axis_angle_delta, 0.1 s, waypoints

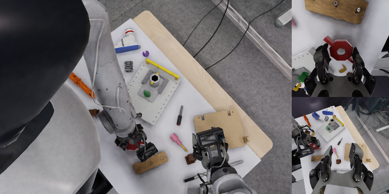R 354 -213 235, 36 77 -52, 90 -43 0, 54. L 180 -68 37, -2 -26 -97, -100 7 0, 69. Camera 142 -192 1115, 17 20 -96, 76 -65 0

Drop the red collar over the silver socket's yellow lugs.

right position: 0.0 0.1 0.0; rotation: -0.61 -0.42 0.67 0.1; gripper: 5.4
left position: 9.3 5.2 6.5; rotation: -0.02 -0.03 1.00 28.9; gripper: 2.9
